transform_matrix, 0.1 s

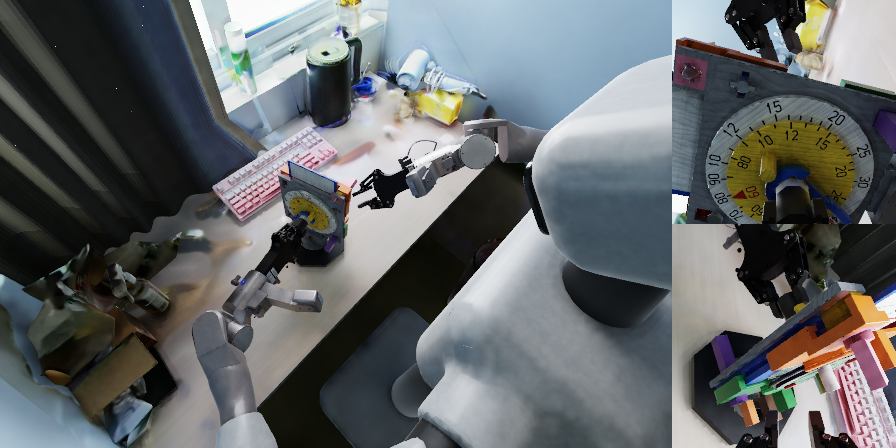R 376 -99 165, 50 73 -47, 80 -17 58, 21. L 427 43 137, 28 -96 -4, -29 -5 -96, 24. Camera 91 256 798, 37 -36 -85, -69 -72 0
right matrix: -0.342 0.798 0.496 0.376 0.662 -0.170 0.730 -0.099 0.667 0.578 -0.470 0.165; gripper: 0.021
left matrix: -0.915 -0.285 0.284 0.427 -0.282 -0.049 -0.958 0.043 0.287 -0.957 -0.036 0.137; gripper: 0.024

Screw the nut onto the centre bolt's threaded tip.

right matrix: -0.343 0.798 0.496 0.376 0.661 -0.170 0.731 -0.099 0.667 0.578 -0.469 0.165
left matrix: -0.956 0.092 0.279 0.427 -0.275 0.054 -0.960 0.044 -0.103 -0.994 -0.026 0.137; gripper: 0.000
